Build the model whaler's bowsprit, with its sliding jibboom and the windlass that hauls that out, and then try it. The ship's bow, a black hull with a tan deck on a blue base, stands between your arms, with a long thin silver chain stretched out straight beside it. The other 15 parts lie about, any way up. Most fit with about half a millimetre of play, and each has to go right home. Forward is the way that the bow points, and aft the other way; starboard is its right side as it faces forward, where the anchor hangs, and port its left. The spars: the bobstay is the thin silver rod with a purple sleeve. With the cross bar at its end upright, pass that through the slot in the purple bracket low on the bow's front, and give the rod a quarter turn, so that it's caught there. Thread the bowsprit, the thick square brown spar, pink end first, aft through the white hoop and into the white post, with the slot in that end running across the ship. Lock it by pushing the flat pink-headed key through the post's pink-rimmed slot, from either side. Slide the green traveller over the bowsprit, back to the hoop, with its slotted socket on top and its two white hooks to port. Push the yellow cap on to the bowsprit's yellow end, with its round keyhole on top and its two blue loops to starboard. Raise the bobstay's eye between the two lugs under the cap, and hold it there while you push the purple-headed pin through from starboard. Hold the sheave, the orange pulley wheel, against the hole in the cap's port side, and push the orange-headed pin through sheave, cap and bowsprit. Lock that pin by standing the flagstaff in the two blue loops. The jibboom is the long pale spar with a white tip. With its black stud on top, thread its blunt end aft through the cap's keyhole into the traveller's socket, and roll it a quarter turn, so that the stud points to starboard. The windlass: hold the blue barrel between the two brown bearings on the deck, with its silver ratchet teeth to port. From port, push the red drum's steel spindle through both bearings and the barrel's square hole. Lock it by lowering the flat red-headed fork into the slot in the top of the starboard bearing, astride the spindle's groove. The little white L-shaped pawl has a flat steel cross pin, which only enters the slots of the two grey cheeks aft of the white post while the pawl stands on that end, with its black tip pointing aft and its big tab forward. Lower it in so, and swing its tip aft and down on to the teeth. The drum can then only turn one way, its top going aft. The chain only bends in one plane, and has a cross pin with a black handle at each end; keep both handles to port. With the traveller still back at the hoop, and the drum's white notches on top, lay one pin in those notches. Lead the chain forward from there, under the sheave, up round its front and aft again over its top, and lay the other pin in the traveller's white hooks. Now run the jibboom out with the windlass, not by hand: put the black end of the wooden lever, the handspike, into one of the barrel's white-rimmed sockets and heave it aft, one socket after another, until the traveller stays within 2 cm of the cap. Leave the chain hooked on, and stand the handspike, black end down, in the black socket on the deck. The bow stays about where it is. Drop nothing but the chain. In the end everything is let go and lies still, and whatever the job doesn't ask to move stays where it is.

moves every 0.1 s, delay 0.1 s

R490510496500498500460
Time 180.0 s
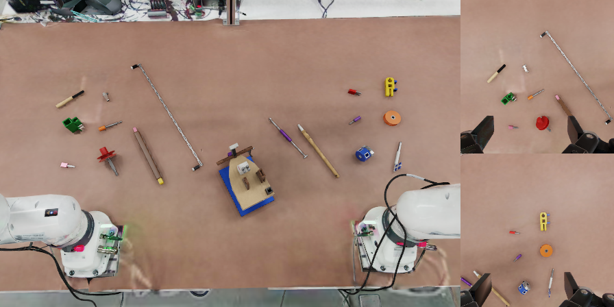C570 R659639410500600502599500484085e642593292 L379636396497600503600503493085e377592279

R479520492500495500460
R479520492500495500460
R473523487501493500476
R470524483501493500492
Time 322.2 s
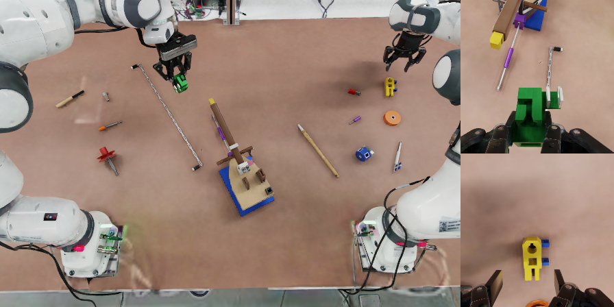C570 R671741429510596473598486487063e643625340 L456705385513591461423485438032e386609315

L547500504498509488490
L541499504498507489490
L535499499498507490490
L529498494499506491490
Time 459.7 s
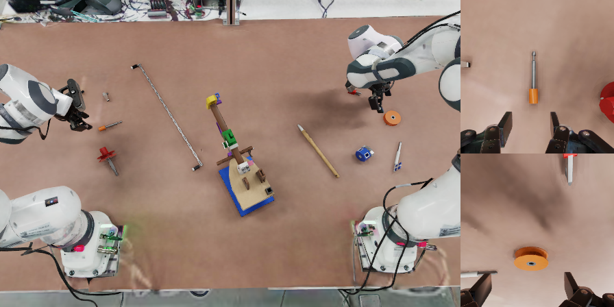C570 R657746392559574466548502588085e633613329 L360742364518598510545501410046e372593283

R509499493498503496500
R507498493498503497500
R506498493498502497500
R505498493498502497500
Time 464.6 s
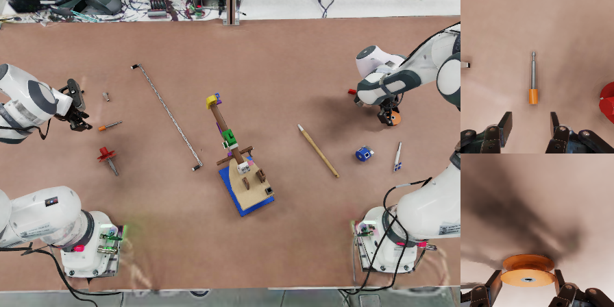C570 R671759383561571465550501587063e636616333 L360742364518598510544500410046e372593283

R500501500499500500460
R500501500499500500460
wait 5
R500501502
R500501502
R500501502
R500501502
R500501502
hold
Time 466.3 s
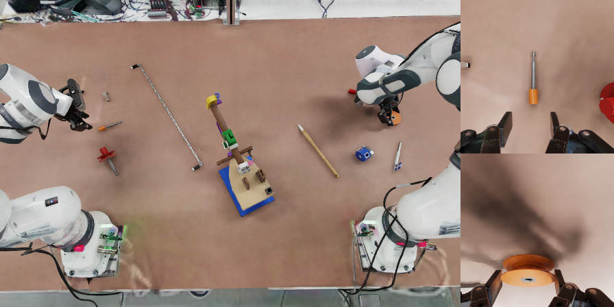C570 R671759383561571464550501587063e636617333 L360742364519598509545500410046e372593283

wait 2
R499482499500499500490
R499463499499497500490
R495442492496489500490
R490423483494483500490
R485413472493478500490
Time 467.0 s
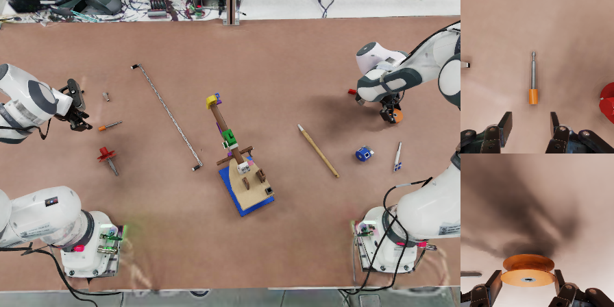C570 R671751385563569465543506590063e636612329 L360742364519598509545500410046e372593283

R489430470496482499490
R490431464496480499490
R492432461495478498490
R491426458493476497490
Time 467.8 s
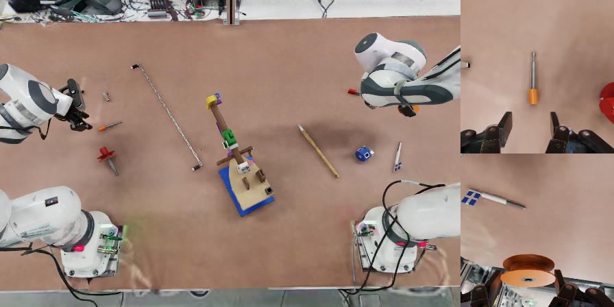C570 R661716372573566481507521598063e634594295 L360742364519598509545500410046e372593283

R491431461493476495490
R483426459494475495490
R477426458494475495490
R468431456494476495490
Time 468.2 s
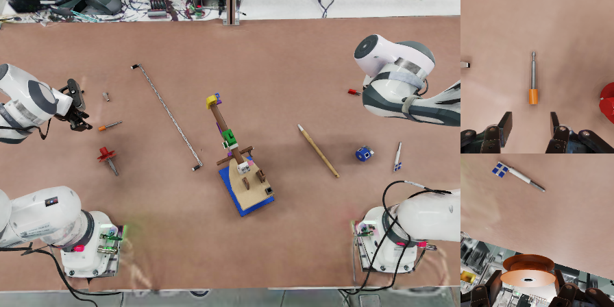C570 R656697365579561492487530594063e635591275 L360742364519598509545500410046e372593283

R462437457494476495490e526514416
R462452463495479495490e524513437
R464465470495482496490
R467475476495484496490
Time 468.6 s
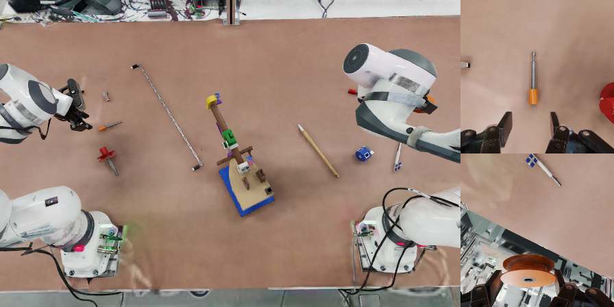C570 R643678355582557506466539586063e640593255 L360742364519598509545500410046e372593283

R479485483497490497490
R477487486497490497490
R472487488496490497490
R464484488496489496490
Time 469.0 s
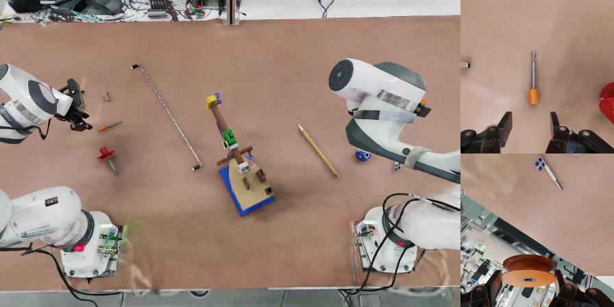C570 R632674350582555515456545577063e642594251 L360742364519598509544500410046e372593283

R470485489497491497490
R467489491497491496490
R464493494496491496490
R459495495495490495490
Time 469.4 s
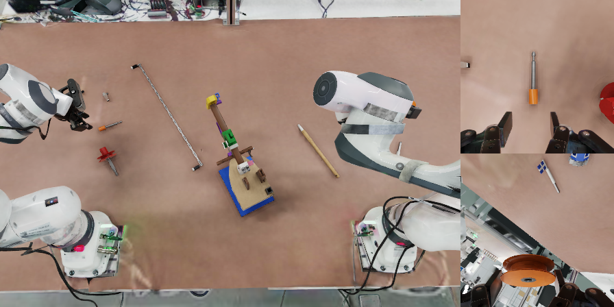C570 R622671347582553523449549571063e642594250 L360742364519598509544500410046e372593283

R467497496496492496490
R465498496496492495490
R463498497495491495490
R457497496495490494490
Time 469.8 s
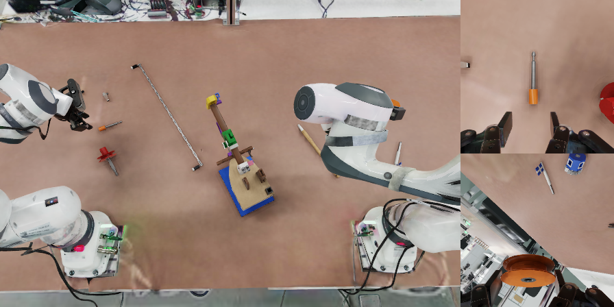C570 R611670346581551529444554563063e639593254 L360742364519598509544500410046e372593283

R466496497496493495490
R464496497496493494490
R462496498496492494490
R459496499496490494490
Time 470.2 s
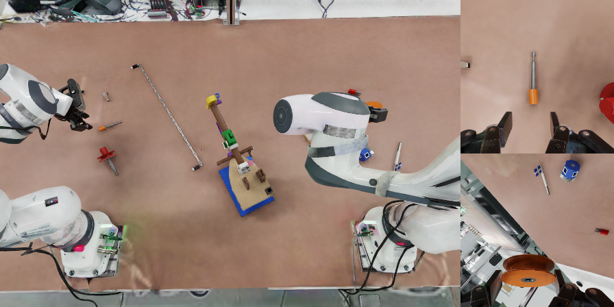C570 R597671344580548535440560553063e634592261 L360742364519598509545500410046e372593283

R466495500498492494490
R470494502499492494490
R475493504500493494490
R478492505501494494490
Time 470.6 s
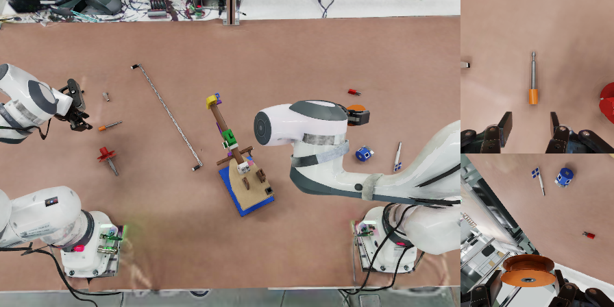C570 R587672342579548539438564545063e630592266 L360742364519598509545500410046e372593283

R481492505501494495490
R484492505501495495490
R487491505502496496490
R489491505502496496490
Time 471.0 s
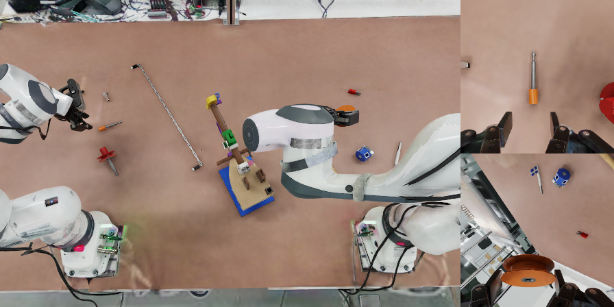C570 R581672342578546542438567541063e626592270 L360742364519598509545500410046e372593283

R490491505502496496490
R491491505503496496490
R491491504503496496490
R494491504503497497490
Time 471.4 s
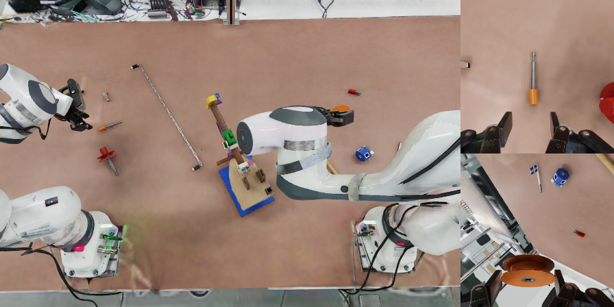C570 R578672342578546544438569538063e624592272 L360742364519598509545500410046e372593283

R497491505503498497490
R499491506503498497490
R500491506504499498490
R501491505504499498490
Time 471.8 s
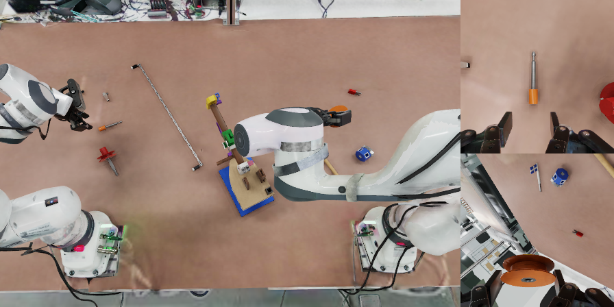C570 R577672341577545544438570537063e624592273 L360742364519598509545500410046e372593283

R501491505504499498490
R501493504503499498490
R500496502
R500498501
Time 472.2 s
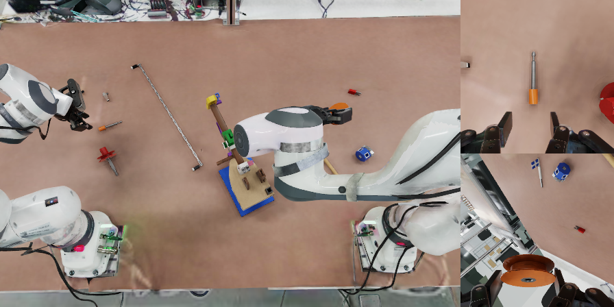C570 R577670343578543546439570538063e623592273 L360742364519598509545500410046e372593283

hold
hold
R485500499499497498490
R470500498498493496490
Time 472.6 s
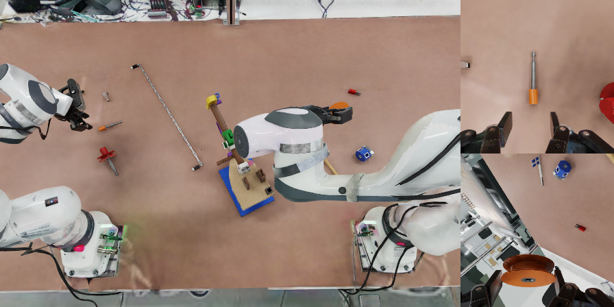C570 R577669343578542547439570538064e623592274 L360742364519598509545500410046e372593283

R457501496496490495490
R462503497496492495490
R460504498495492494490
R458503500494492494490
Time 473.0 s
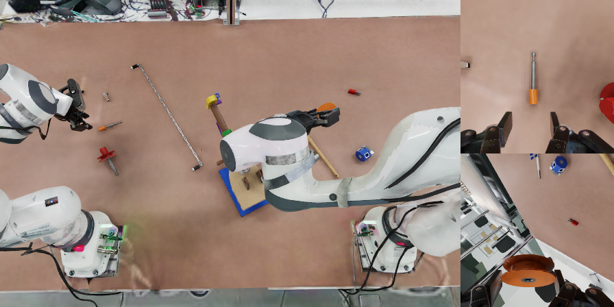C570 R566669341575539554439573532064e618594278 L360742364519598509545500410046e372593283

R454502499494491493490
R462502499495493495490
R461502497495493494490
R458502498495492493490
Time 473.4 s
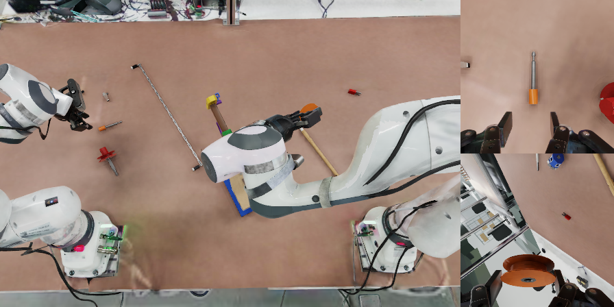C570 R555669340572536559441577525064e610597285 L360742364519598509545500410046e372593283

R453501497494491492490
R462502497495493494490
R460503496495493494490
R458502497495492493490
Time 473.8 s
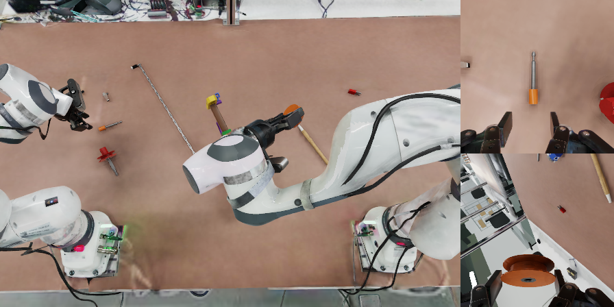C570 R541669339569532565445582517064e600603290 L360742364519598509545500410046e372593283

R453500497494491492490
R462500496495493494490
R461502496495493494490
R458502498495493493490
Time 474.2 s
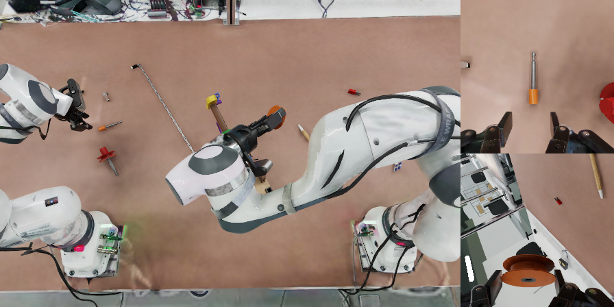C570 R531669338565530570450586511064e592608292 L360742364519598509545500410046e372593283

R453501499495492492490
R462502499496494494490
R461505499496494493490
R459506501496493492490
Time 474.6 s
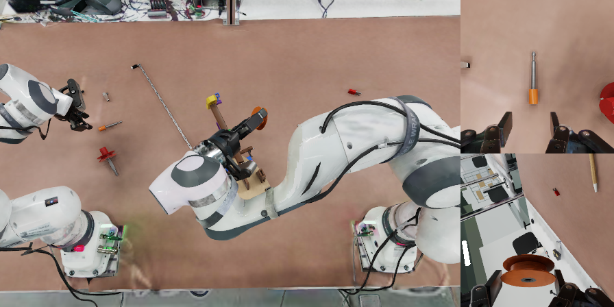C570 R517670337561527575455589504064e583616292 L360742364519598509545500410046e372593283

R454505502496492492490
R463505501496494494490
R462508503497494493490
R460509506497493492490
